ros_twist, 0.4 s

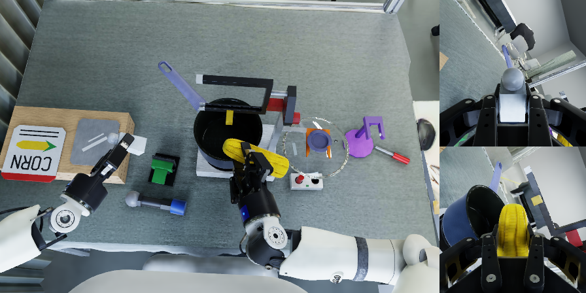R 395 -73 234, 94 24 -24, 32 -40 86, 42. L 416 184 225, 89 -42 -19, -7 -53 85, 31. Camera 122 -36 988, 36 1 -93, 4 -100 0

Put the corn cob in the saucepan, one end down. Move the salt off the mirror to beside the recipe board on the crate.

right_twist: {linear: {x: 0.019, y: 0.066, z: 0.019}, angular: {x: 0.06, y: -0.17, z: 0.08}}
right_gripper: {position: 0.000}
left_twist: {linear: {x: 0.000, y: 0.000, z: 0.000}, angular: {x: -0.01, y: 0.00, z: 0.00}}
left_gripper: {position: 0.000}
